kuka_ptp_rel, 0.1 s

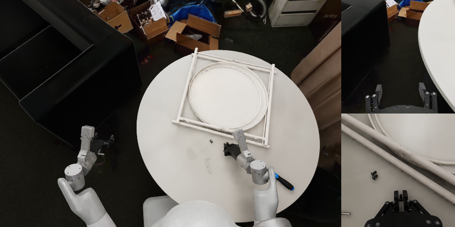R joints -24 11 13 -121 -6 51 33, 378 -265 36, 66 19 -72, 27 -96 -2, 7. L joints 3 9 -25 -115 21 53 -58, 457 326 136, 77 -23 -59, -26 -97 4, 71. Camera 128 49 1113, 39 -4 -92, -11 -99 0

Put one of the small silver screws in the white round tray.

R: PTP_REL {A1 2.85, A2 1.33, A3 0.07, A4 1.57, A5 0.45, A6 0.77, A7 0.96}
R: GRIP(0.0)
